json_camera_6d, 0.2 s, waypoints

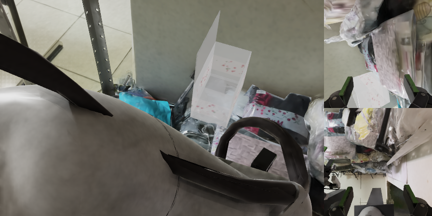R 372 148 453, 19 18 97, 92 30 -24, 91. L 204 132 780, 52 -25 82, -29 85 45, 90. Camera 1099, 0 -61 -79
{"right": {"position": [0.372, 0.148, 0.453], "rotation": [0.334, -0.936, 0.112, 0.924, 0.301, -0.237], "gripper": 0.091}, "left": {"position": [0.204, 0.132, 0.780], "rotation": [0.807, 0.465, -0.365, -0.287, 0.848, 0.446], "gripper": 0.090}}

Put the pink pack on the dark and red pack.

{"right": {"position": [0.372, 0.148, 0.453], "rotation": [0.334, -0.936, 0.112, 0.924, 0.301, -0.237], "gripper": 0.091}, "left": {"position": [0.192, 0.144, 0.773], "rotation": [0.812, 0.463, -0.356, -0.292, 0.850, 0.439], "gripper": 0.091}}
